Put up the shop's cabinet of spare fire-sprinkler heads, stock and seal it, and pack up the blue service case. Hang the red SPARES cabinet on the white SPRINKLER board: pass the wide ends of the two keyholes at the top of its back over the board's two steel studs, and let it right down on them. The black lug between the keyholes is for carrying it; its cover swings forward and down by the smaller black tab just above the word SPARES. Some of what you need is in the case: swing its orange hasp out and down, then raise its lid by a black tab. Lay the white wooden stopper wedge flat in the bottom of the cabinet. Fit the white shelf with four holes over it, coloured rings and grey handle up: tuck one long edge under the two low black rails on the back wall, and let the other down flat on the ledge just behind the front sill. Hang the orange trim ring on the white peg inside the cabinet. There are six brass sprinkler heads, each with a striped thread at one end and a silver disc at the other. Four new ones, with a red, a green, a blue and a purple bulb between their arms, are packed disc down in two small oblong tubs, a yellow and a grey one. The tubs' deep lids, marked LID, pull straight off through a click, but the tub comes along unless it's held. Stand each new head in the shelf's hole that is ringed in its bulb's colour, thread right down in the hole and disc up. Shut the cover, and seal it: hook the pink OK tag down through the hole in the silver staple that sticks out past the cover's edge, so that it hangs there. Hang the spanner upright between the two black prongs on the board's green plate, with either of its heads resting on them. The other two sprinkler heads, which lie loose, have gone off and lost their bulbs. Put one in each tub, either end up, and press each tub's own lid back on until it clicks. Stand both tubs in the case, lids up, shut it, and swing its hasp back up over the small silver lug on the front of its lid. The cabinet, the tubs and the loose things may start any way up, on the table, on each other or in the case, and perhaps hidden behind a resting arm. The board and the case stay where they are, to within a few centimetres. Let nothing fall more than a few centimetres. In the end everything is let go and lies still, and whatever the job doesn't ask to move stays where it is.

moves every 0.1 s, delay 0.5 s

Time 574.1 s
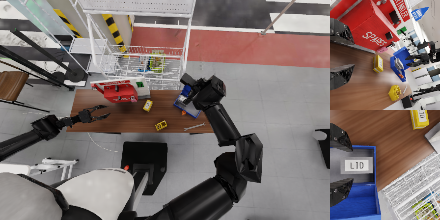C575 R542677318478596515555500583057e560593227 L407677296589526537524542412042e319610217

R510507472499486496500
R510507478499491497500
R509507477498491497500
R509507471498486496500
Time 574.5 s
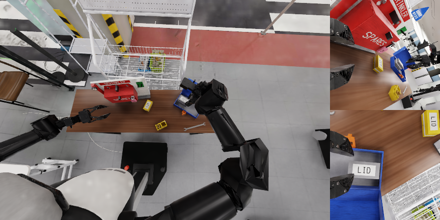C575 R545678311481597512546498589033e562592222 L407677296589526537524542412042e319610217

R509506478499491497500
R508507478499491497500
R511508472499486496500
R510507477498491497500
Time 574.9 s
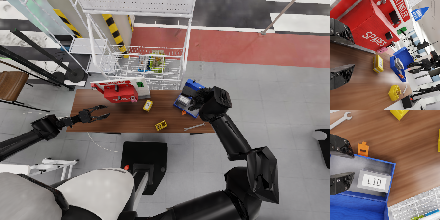C575 R548680302484598509530497595030e566590215 L407677296589526537524542412042e319610217

R509506477499491497500
R510507472499486496500
R509506478498492497500
R506506481499492497500
